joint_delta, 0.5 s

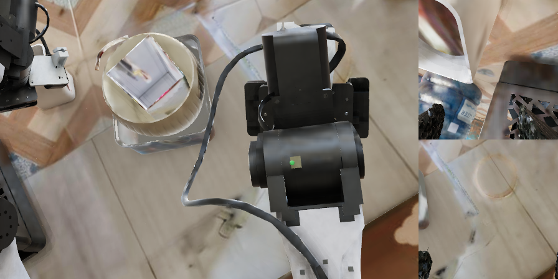R joints 7 88 99 -67 4 5, 374 -193 297, 56 -1 -83, 0 -100 1, 93. L joints 2 130 128 -82 -37 70, 455 352 167, 5 61 -79, -90 -30 -30, 62. Camera 146 -198 861, 28 21 -93, 6 -98 -20

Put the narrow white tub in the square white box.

R500500500500500500501 L505548510499512502501
